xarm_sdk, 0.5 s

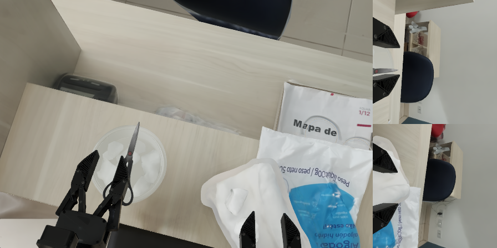R 232 -136 120, 86 15 -50, 18 -98 1, 50. L 263 171 129, 95 1 -31, 2 -100 3, 44. Camera 199 7 898, 21 5 -98, 24 -97 0
right.set_servo_cartesian([231.7, -136.3, 120.0, 178.5, -60.2, 11.4])
right.set_gripper_position(415)
left.set_servo_cartesian([263.5, 171.0, 128.7, 174.6, -71.8, 6.5])
left.set_gripper_position(362)

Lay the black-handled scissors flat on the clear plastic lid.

right.set_servo_cartesian([303.1, -180.0, 131.7, 179.7, -68.9, 3.3])
right.set_gripper_position(427)
left.set_servo_cartesian([242.9, 218.2, 142.0, 178.8, -79.0, 2.8])
